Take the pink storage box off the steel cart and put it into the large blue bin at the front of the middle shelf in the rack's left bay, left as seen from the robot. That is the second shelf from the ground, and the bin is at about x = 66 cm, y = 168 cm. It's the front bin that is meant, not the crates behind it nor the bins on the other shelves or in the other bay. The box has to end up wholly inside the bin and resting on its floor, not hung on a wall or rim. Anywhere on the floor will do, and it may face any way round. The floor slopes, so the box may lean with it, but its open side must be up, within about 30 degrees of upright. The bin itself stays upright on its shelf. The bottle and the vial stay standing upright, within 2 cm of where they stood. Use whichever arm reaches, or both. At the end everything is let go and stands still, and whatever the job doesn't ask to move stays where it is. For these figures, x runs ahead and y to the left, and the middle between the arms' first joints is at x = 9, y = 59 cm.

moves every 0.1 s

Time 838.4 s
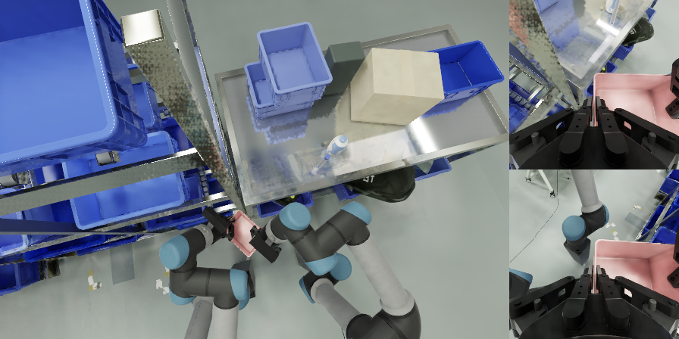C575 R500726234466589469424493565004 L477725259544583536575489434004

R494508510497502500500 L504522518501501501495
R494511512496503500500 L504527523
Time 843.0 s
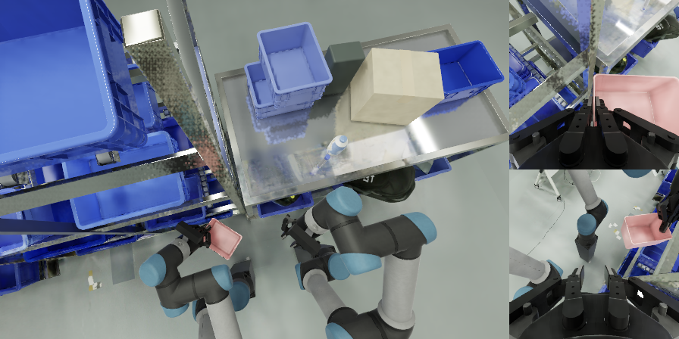C575 R527706240464587467425494566032 L448742252535582546586492449003

R512499499 L428526472502487501497
R506500500 L428527472503487501497
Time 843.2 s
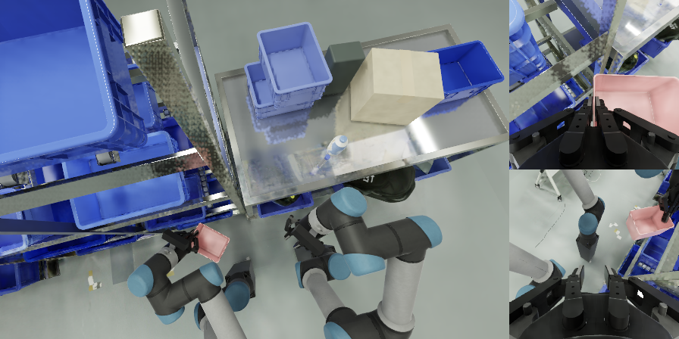C575 R529706240464587467425494566032 L438746248531582549589493455003

R501500500 L428527473503487500497
L428526474504487500497
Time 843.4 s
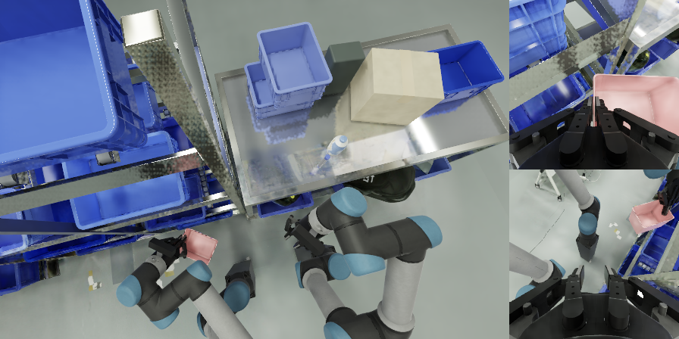C575 R529706240464588468425494566032 L422752242526580554593494464003

L427525475504487500497
L427525475504488500497
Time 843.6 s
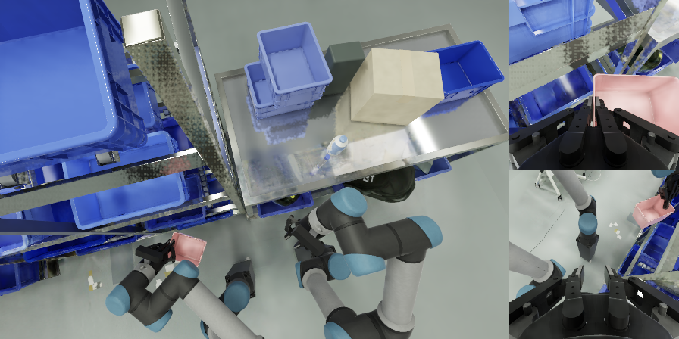C575 R529706240464588468425494566032 L412755239522579557595495470003

L426525475504488500497
L426525475504487500497
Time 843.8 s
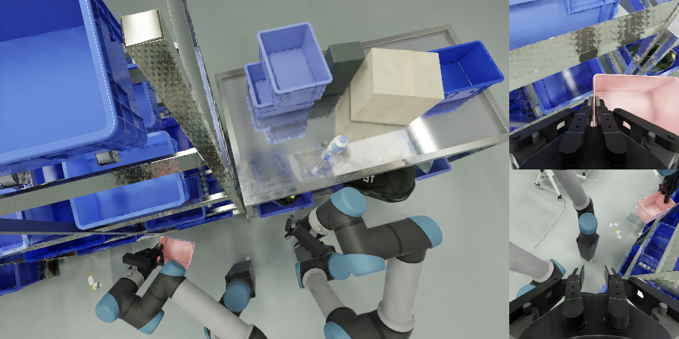C575 R529706240464588468425494566032 L395761234517577561598496479003

L425523476505487501497
L424522477505487501497
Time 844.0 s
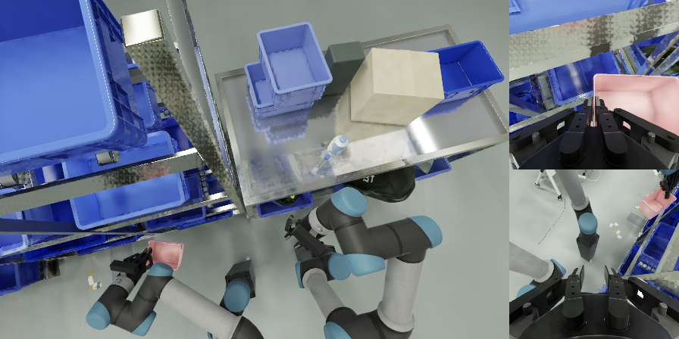C575 R529706240465588467425494566032 L381766229511576564599496487003

L423521478506488502497
L424521479506488501497
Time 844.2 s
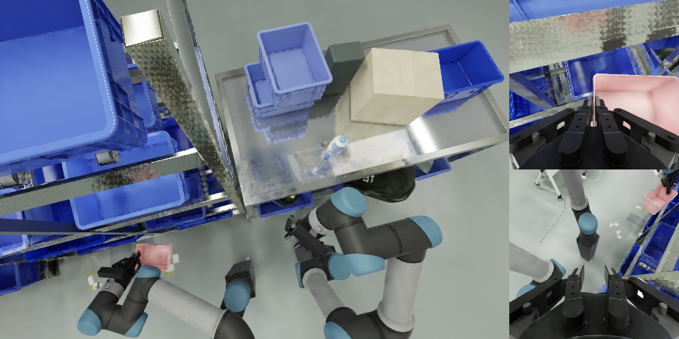C575 R529706240465588467425494566032 L368770226505573568600498495003

L424521479506488502497
L423520479506488501497
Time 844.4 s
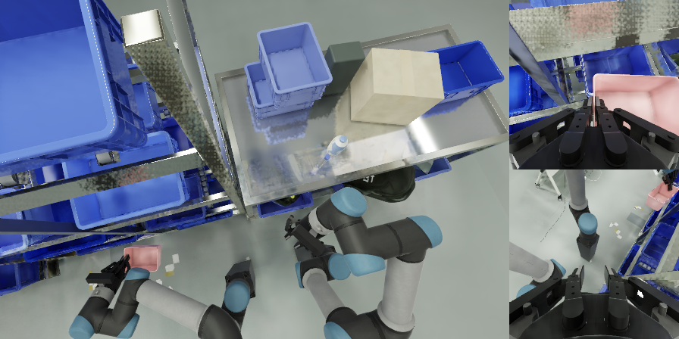C575 R529706240465588467425494566032 L357773223501571570600498500003

L422520479506489502497
L422520480506489501497
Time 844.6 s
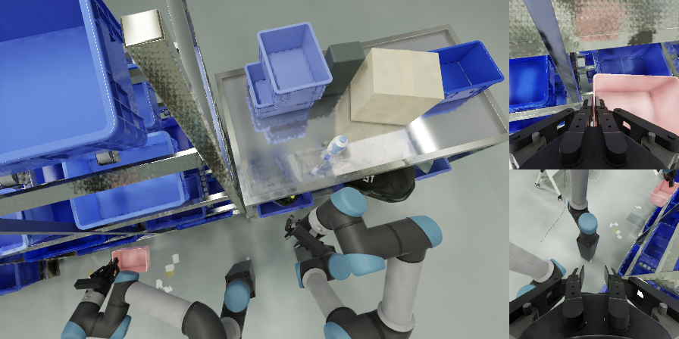C575 R529706240465588467425494566032 L340778218494568573600499509003

L423520480506489502497
L423519480506488501497
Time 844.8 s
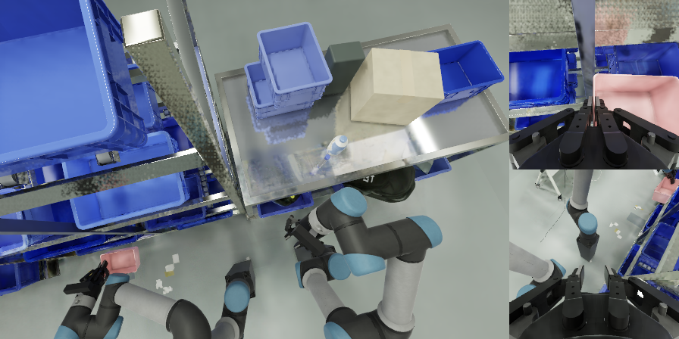C575 R529706240465588467425494566032 L329781216489566575599499514003

L422519480506489502497
L422519480506489502497
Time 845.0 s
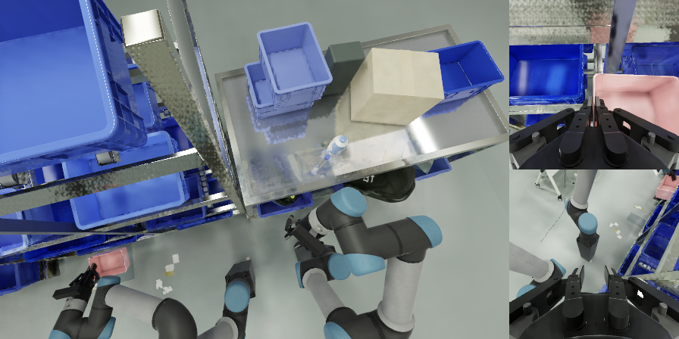C575 R529706240465588467425494566032 L312785212482562576597500523003

L423519480506490502497
L425519480506490502497
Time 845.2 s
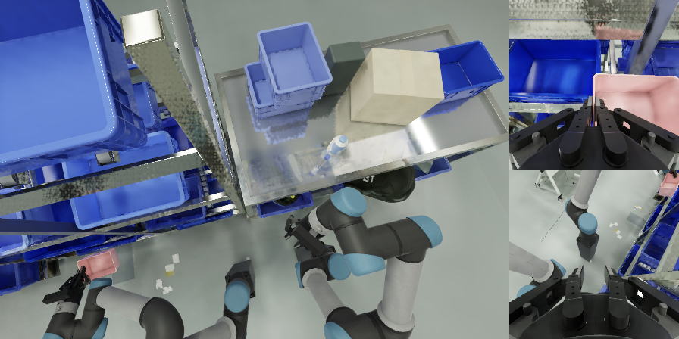C575 R529706240465588467425494566032 L298789208476559577596500529003

L435516483505492501497
L444514486505493501497
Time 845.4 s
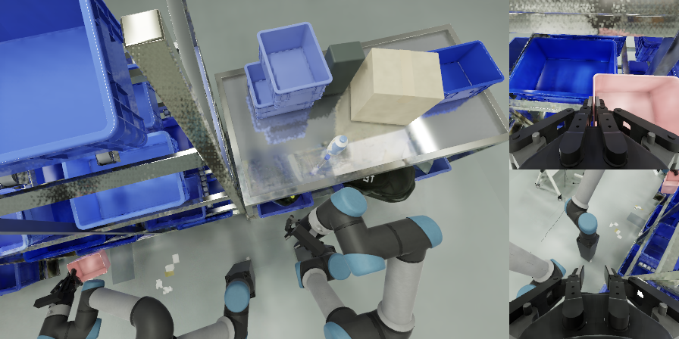C575 R529706240465588467425494566032 L288791206472557578594500533003

L461510490503495501497
L471508492503496501497
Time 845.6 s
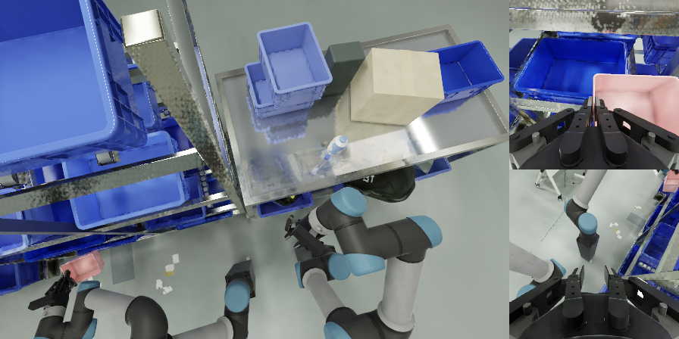C575 R529706240465588467425494566032 L279793204469554578593500537003

L487504496
L493501498
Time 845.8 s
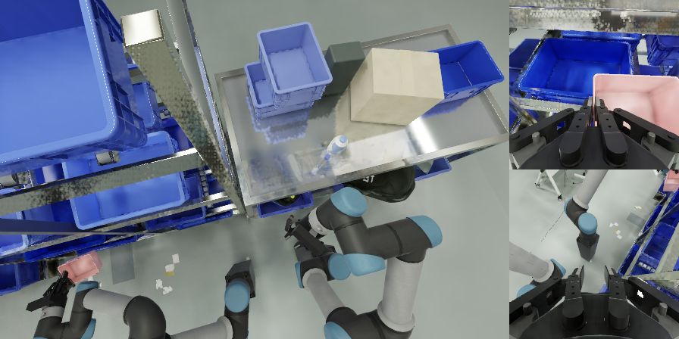C575 R529706240465588467425494566032 L277794203468553578592500538003

hold
hold
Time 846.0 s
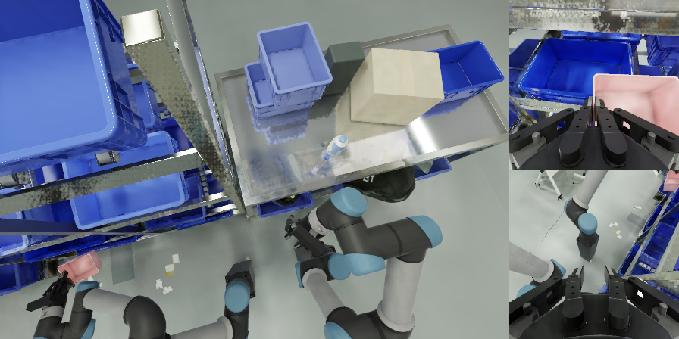C575 R529706240465588467425494566032 L277794203468553578592500538003

hold
hold
L495502505
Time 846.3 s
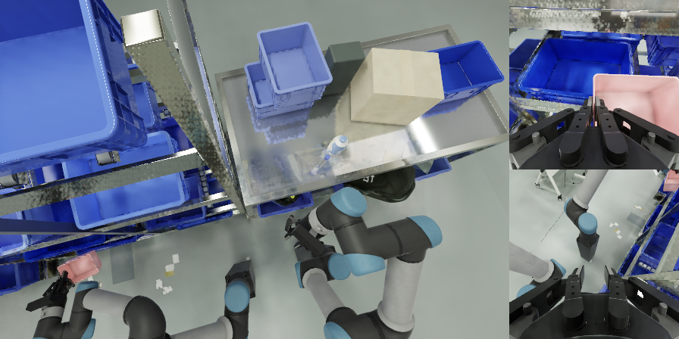C575 R529706240465588467425494566032 L277794203468553578592500538003

L490503511501500499497
L480505524503500499497
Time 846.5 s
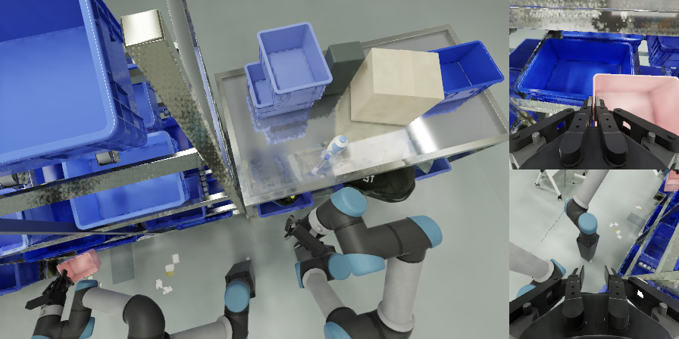C575 R529706240465588467425494566032 L275794205468553578592499538003

L473506532504501498497
L467507541505501498497
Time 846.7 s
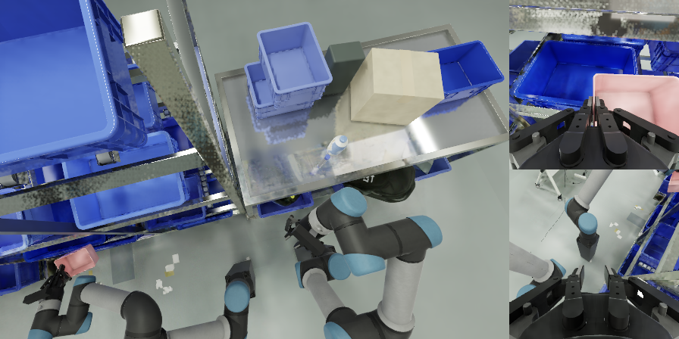C575 R529706240465588467425494566032 L269795212469551580593497538003

L465507544505502498497
L464506546506501499497
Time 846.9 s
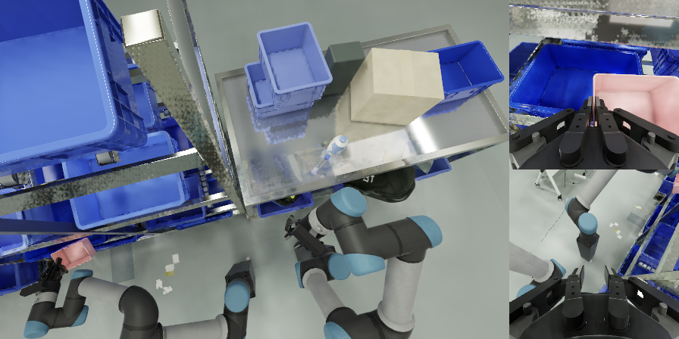C575 R529706240465588467425494566032 L263797220470549582593495537003

L464505547507502500497
L466508546510503501497
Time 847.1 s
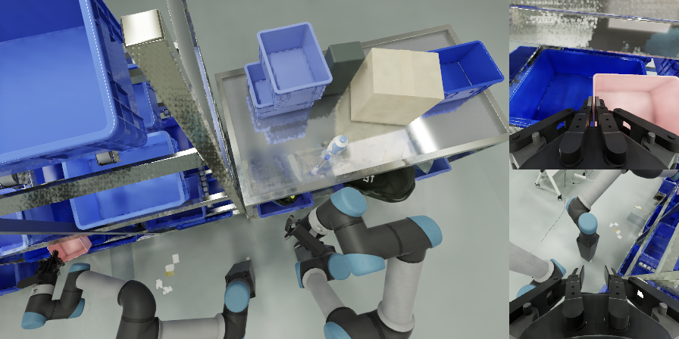C575 R529706240465588467425494566032 L256797228471545585593493536003

L467511546512504502497
L473525541510505502497
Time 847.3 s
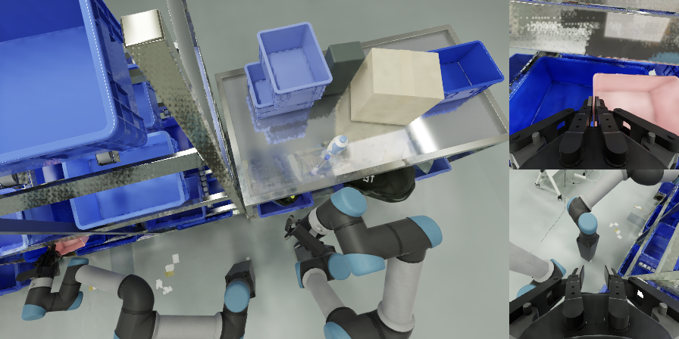C575 R529706240465588467425494566032 L250800236473538589594492533003

L479536537506506501497
L486545533499507500497
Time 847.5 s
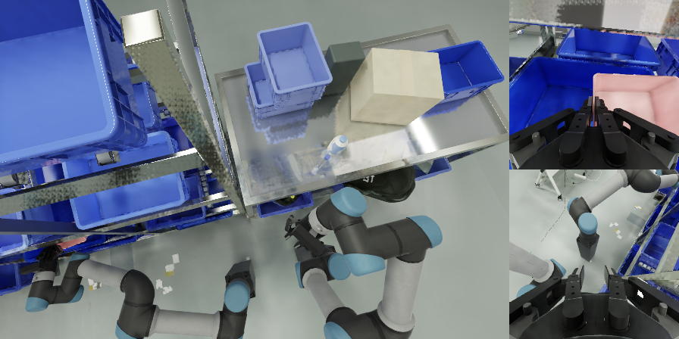C575 R529706240465588467425494566032 L247807242476535591595491529003

L490546533495506498497
L493542533489504498497
